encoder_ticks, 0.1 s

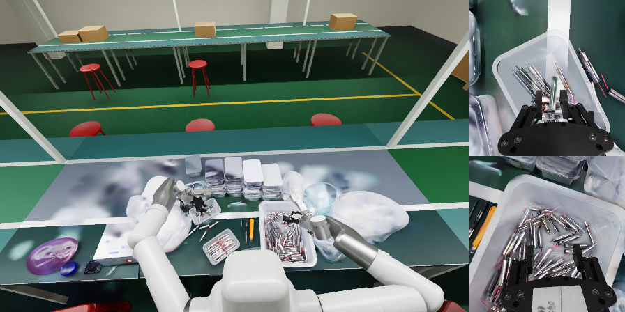R joints 112 85 -117 -130 112 38 -32, 420 -233 190, 62 23 -75, 35 -94 0, 50. L joints -96 35 127 -50 -57 -1 -67, 540 236 87, 3 -49 -87, -100 -7 0, 23. Camera -68 36 1161, 69 1 -72, -2 -100 -3
3325,3010,719,570,3324,2486,1682,50,955,2445,3489,1475,1395,2033,1287,23

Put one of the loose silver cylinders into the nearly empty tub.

3325,3010,719,570,3324,2486,1682,50,913,2499,3504,1360,1406,2089,1339,23
